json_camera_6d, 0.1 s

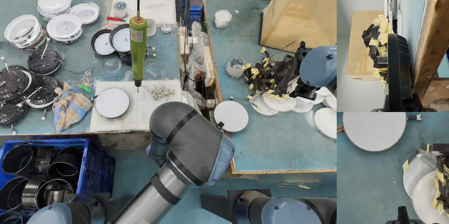R 446 -62 607, -1 42 91, 32 -86 40, 0. L 230 63 762, 69 -65 31, -2 42 91, 28. Camera 718, 1 -41 -91
{"right": {"position": [0.446, -0.062, 0.607], "rotation": [-0.946, -0.298, 0.127, 0.323, -0.857, 0.402], "gripper": 0.000}, "left": {"position": [0.230, 0.063, 0.762], "rotation": [0.723, 0.633, -0.277, -0.017, 0.416, 0.909], "gripper": 0.028}}

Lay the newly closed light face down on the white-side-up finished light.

{"right": {"position": [0.447, -0.063, 0.606], "rotation": [-0.947, -0.295, 0.125, 0.320, -0.859, 0.399], "gripper": 0.000}, "left": {"position": [0.230, 0.063, 0.762], "rotation": [0.723, 0.633, -0.277, -0.015, 0.415, 0.910], "gripper": 0.000}}
